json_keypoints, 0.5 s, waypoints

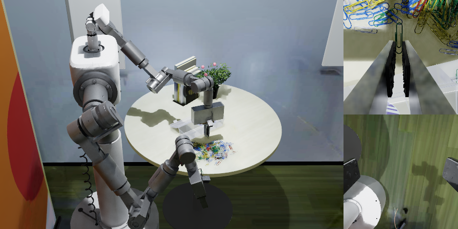R 403 -423 84, 28 1 -96, 1 -100 0, 94. L 530 55 44, 2 -1 -100, -98 -18 -2, 6. Camera 114 -1554 1297, 12 82 -56, 99 -14 0
{"right": {"points": [369.7, -424.1, 199.3, 402.5, -366.3, 84.2, 403.9, -480.3, 83.9]}, "left": {"points": [527.4, 55.6, 163.9, 516.7, 52.3, 43.7, 542.5, 57.1, 44.1]}}

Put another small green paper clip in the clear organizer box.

{"right": {"points": [367.2, -424.1, 198.4, 400.1, -366.3, 83.4, 401.6, -480.3, 83.0]}, "left": {"points": [454.3, 54.2, 243.8, 431.4, 74.1, 127.2, 450.4, 84.3, 127.2]}}
